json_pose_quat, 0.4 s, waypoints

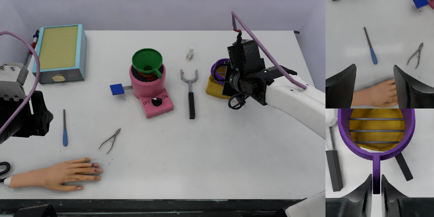R 394 -201 118, 67 -7 -74, -12 -99 -2, 10. L 248 319 219, 81 -6 -58, -8 -100 -1, 55. Camera -35 16 727, 51 -1 -86, -1 -100 1
{"right": {"position": [0.394, -0.201, 0.118], "rotation": [0.011, 0.931, -0.063, 0.359], "gripper": 0.010}, "left": {"position": [0.248, 0.319, 0.219], "rotation": [0.016, 0.888, -0.039, 0.458], "gripper": 0.055}}

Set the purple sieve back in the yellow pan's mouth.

{"right": {"position": [0.401, -0.207, 0.124], "rotation": [0.033, 0.921, -0.077, 0.379], "gripper": 0.000}, "left": {"position": [0.247, 0.319, 0.219], "rotation": [0.017, 0.888, -0.039, 0.457]}}
